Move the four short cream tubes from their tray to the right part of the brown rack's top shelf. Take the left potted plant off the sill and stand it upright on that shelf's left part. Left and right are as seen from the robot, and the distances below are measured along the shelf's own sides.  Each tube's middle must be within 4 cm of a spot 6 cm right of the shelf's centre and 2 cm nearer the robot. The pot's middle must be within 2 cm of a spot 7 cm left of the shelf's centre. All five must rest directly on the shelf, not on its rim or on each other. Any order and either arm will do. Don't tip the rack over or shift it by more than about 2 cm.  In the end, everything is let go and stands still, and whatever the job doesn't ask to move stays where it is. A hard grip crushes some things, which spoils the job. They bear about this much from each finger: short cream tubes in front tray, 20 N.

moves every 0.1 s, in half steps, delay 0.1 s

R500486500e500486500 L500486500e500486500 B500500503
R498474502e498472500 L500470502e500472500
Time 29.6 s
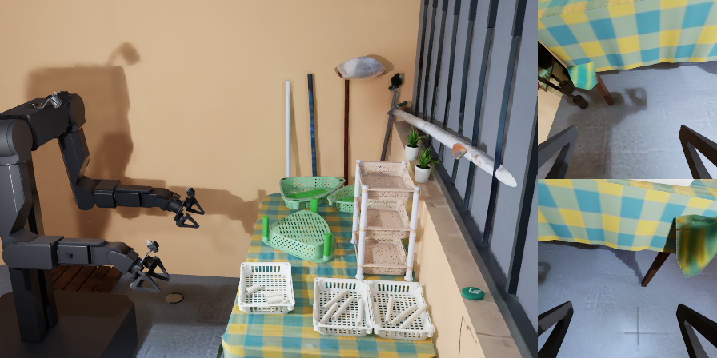C519 R421728644582555482487486402099e304704652 L437731775584554497488514402099e321704797

R498462500e498458500 L500456500e500458500
R498450500e498448500 L500446500e500448500
R498442500e498438500 L500438500e500438500
R498432500e500430500 L500430500e500430500
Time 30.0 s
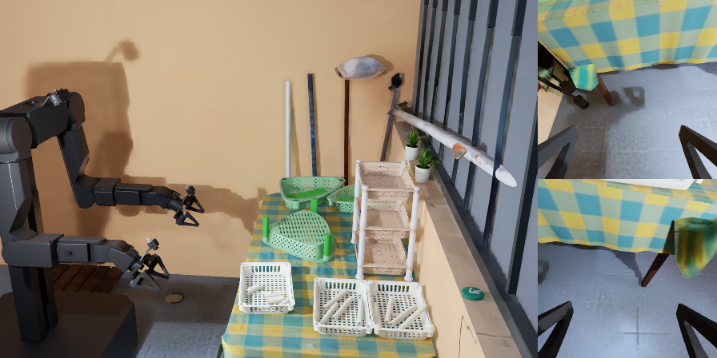C519 R421726644582555482487486402099e304702652 L437729775583555498488514402099e321702797

R500424502e500424502 L502422498e500424498
R502418502e500416502 L504414498e500416498
R500420500e498408502 L504414499e500408498
R500420500e498400502 L504412501e500400498
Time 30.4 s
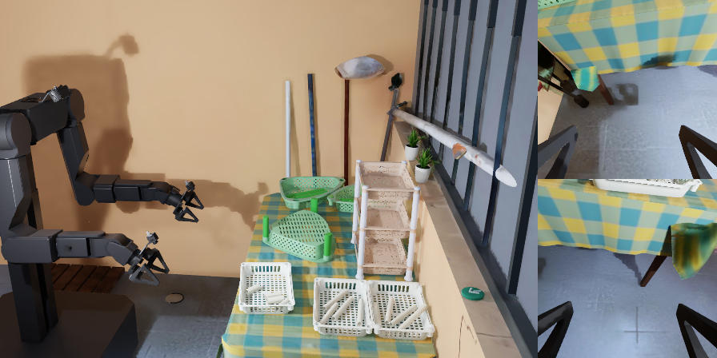C519 R421720644581556481487486402099e304699652 L436723775583556497488513402099e321699797

R502418500e498392502 L504412501e499392494
R502418502e499384506 L504412499e497386492
R504418501e499378508 L504412499e497378490
R504416501e499370510 L504412499e496370488
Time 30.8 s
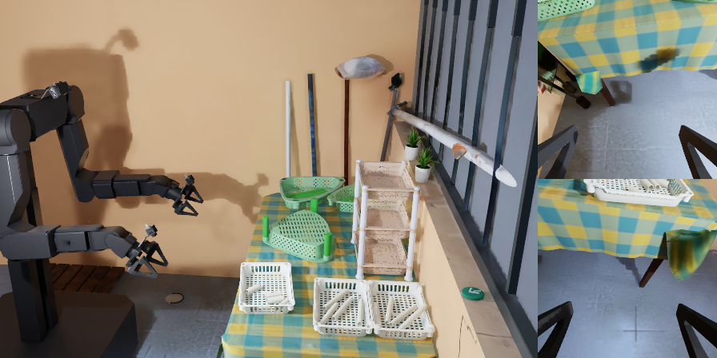C519 R420713643581556481487486402099e304695651 L436716775583556497488513402099e322696798

R504428501e500376512 L504426499e496376486
R506440501e498384516 L506438497e496384484
R504440501e498376518 L504436499e494376485
R502446502e498382518 L502442500e494382485
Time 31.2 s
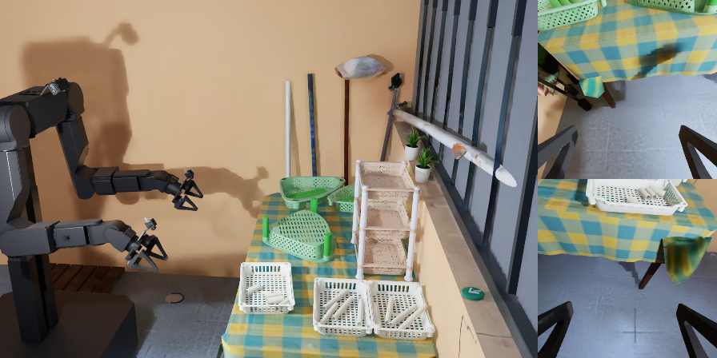C519 R420708643581555481487486402099e304692650 L436712775583555497488513402099e322693799

R504436501e498374518 L504434499e494374485
R502444502e498380518 L502442500e494380485
R504436501e498372518 L504432499e494372485
R502442502e498378518 L504438499e494378485
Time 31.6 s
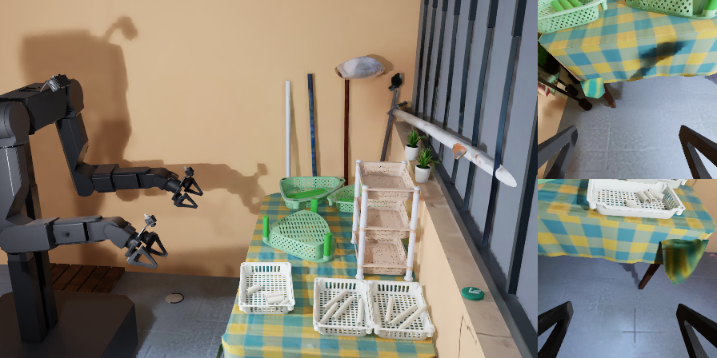C519 R420706643581555481487486402099e304689650 L436709775583556497488513402099e322689799

R504448501e498384518 L504444499e494384485
R504440501e498376518 L504436499e494376483
R502446502e498382518 L502444500e494382483
R502438502e498374518 L504434499e496374482
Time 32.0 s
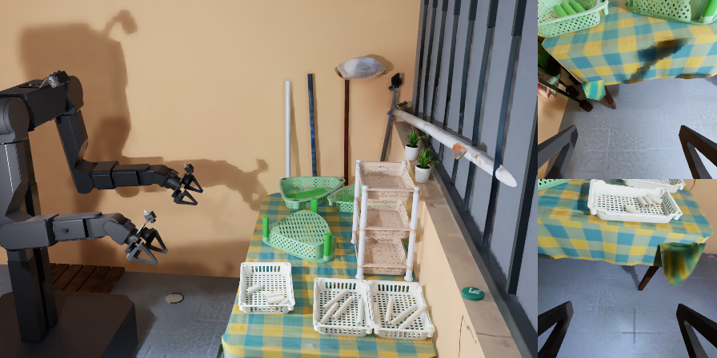C519 R420702643581555481487486402099e304686650 L436705775583555497488513402099e322686799

R502444502e498380518 L502442502e494380483
R504436501e498372518 L504432499e494372483
R502444502e498378518 L504440501e494378483
R504448501e498384518 L504444499e494384483
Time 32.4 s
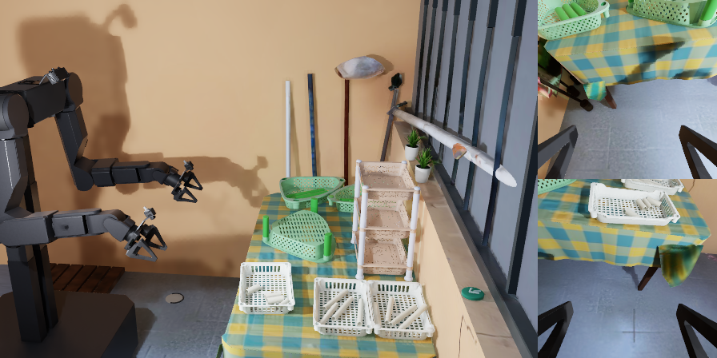C519 R420700643581556481487486402099e304683650 L436703775583556497488513402099e322683799

R502442502e498376518 L504436501e494376483
R502446502e498382518 L502442500e494382483
R502438502e498374518 L504434501e494374483
R502444502e498380518 L502442500e494380483
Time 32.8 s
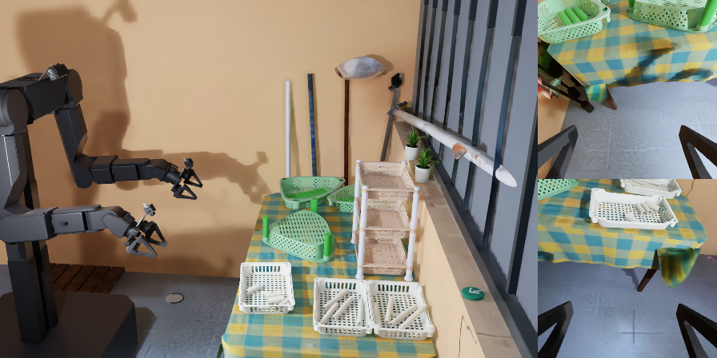C519 R420696643581555481487486402099e304680650 L436700775583555497488513402099e322680799

R502436502e498372518 L504432499e494372483
R502444502e498378518 L504440499e496378482
R504448501e498384518 L504444499e494384483
R502442502e498376518 L504436499e494376483
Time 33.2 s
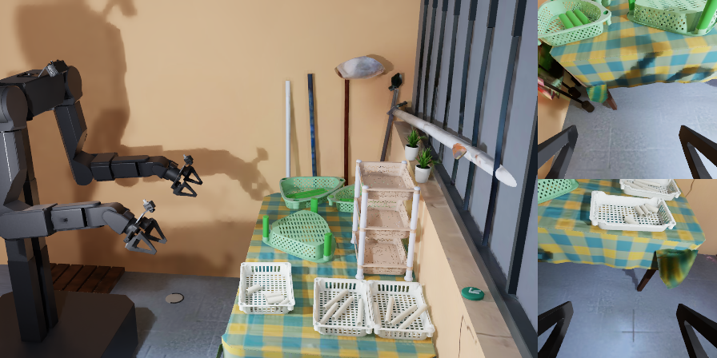C519 R420693643581555481487486402099e304677650 L436696775584555497488513402099e322677799

R502448502e498382518 L502442502e494382483
R502448502e498384518 L504444499e494384483
R502454502e498390518 L502452502e494390483
R502460502e498396518 L502456500e496396482
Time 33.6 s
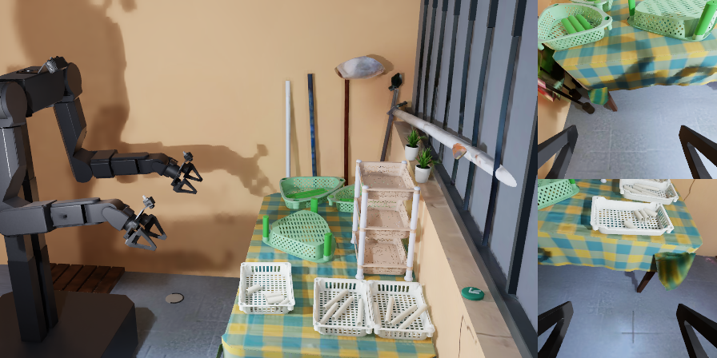C519 R421690643582554481487486402099e304674650 L436693775584554497488513402099e322674799

R500466500e498402516 L502458502e496402484
R500466500e498408514 L502464502e496406486
R498468500e498414514 L501466504e496412486
R498468502e498420514 L500468502e496418486
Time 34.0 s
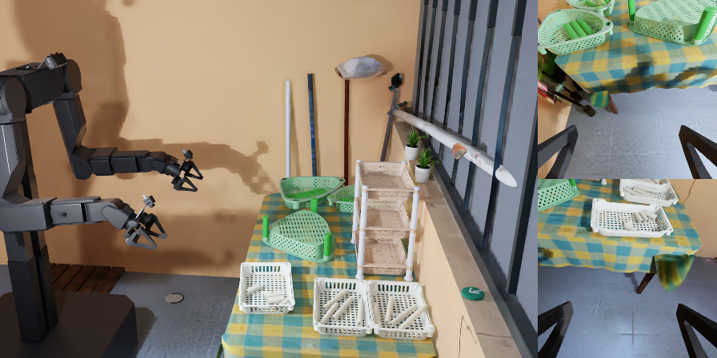C519 R421690643582555482487486402099e304671650 L437692775584554497488514402099e322672799

R498468502e498426514 L500466500e496424486
R500466502e498430514 L500466500e496430488
R500468500e499436510 L500466502e497436490
R499466496e499442508 L500466502e497440492
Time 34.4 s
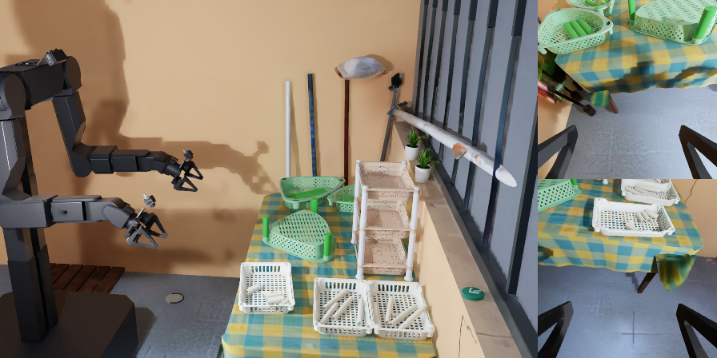C519 R421690644582555482487487402099e304668651 L437692775584554497488514402099e321669798

R498466496e499446506 L500466502e499446494
R500466498e499452504 L500466500e499452496
R500466502e498458502 L500466500e500458498
R500468500e500464502 L500468500e500464500
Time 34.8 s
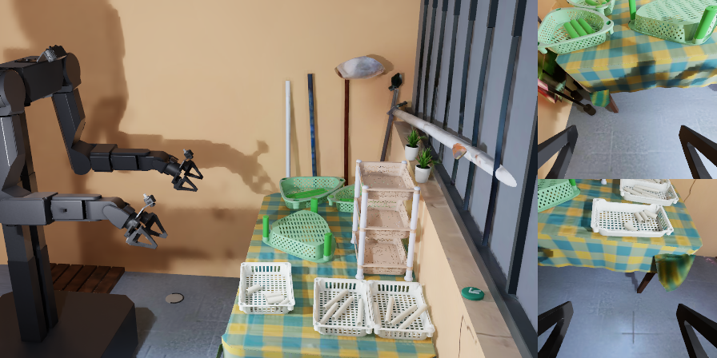C519 R421689643581555482487486402099e304666652 L437691775584554497488514402099e321666797

R500472500e498470502 L500472500e500470498
R500478502e500476502 L500478498e500476498
R500484500e500482502 L502484500e500482500
R500490502 L502490498
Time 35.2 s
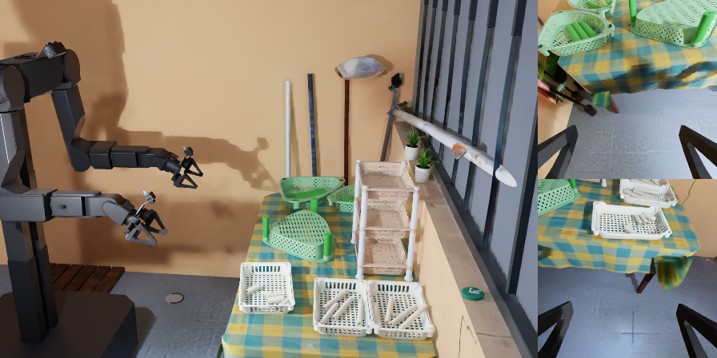C519 R421686643581555482487486402099e304663652 L437688775584554497488514402099e321663797

R500496502 L502496498
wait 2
B505500500
B510500500
B515499500
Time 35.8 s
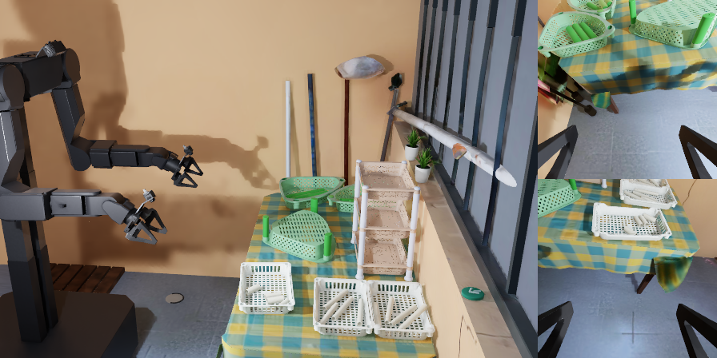C519 R422686644582555482487486402099e305663652 L437688775584554497488514402099e322663797

B519499500
B520498500
B521498500
B521498500
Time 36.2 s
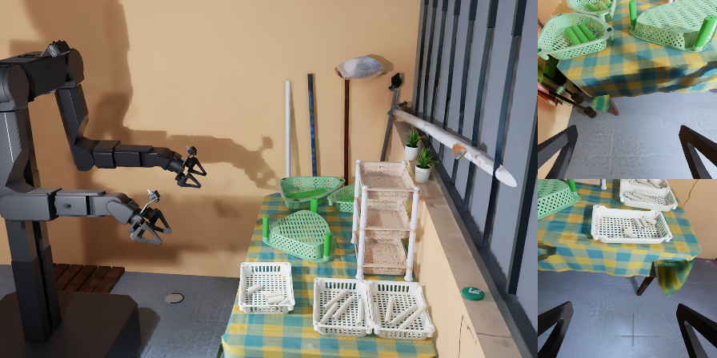C519 R426686643582555482487486402099e309663651 L442688775584554497488514402099e326663797

B521498500
B521498500
B521498500
B520497500
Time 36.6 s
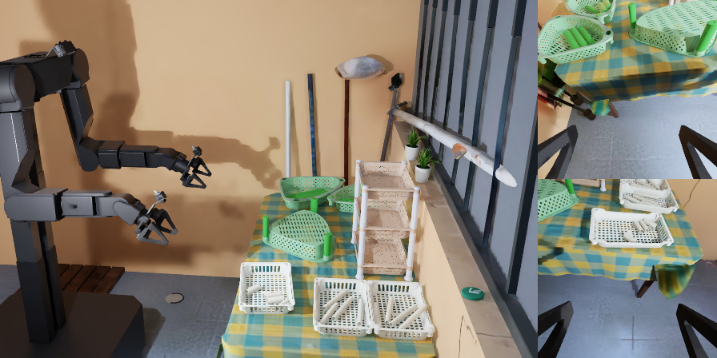C519 R431686642582555482487486402099e314663650 L447688774584554497488514402099e331663796

B520497500
B520497500
B521498500
B521498500
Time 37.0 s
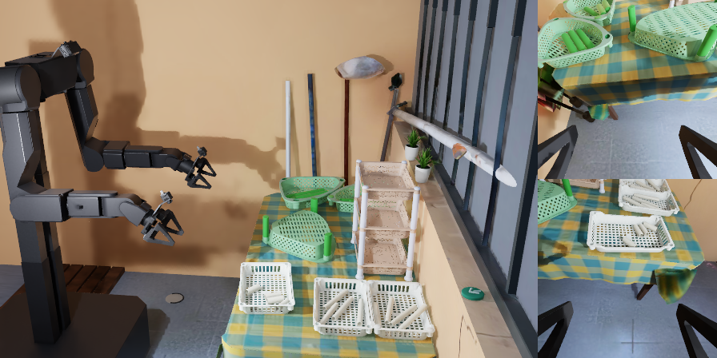C519 R436686641582555482487486402099e319663649 L452688773584554497488514402099e336663795

B521498500
B521498500
B521497500
B521497500
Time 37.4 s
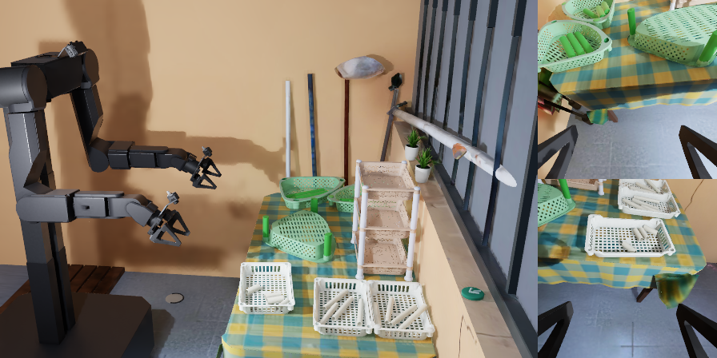C519 R441686640582555482487486402099e324663648 L457688772584554497488514402099e341663794

B521497500
B521498500
B520498500
B520498500
